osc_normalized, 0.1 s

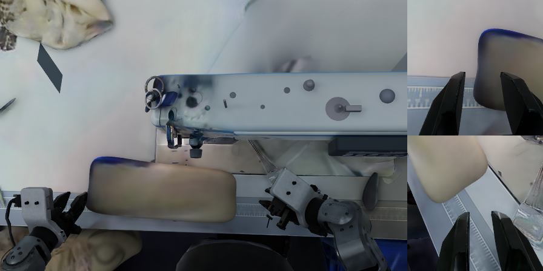R 161 -32 40, 19 72 -67, 84 -48 -27, 19. L 143 339 51, 67 -15 -72, 2 -98 22, 33. Camera 152 3 861, 15 11 -98, 5 -99 -10

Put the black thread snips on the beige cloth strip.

[-0.001, -0.032, -0.003, -0.008, 0.002, -0.050, 0.51, 0.000, 0.003, 0.020, 0.001, -0.040, 0.014, 0.19]
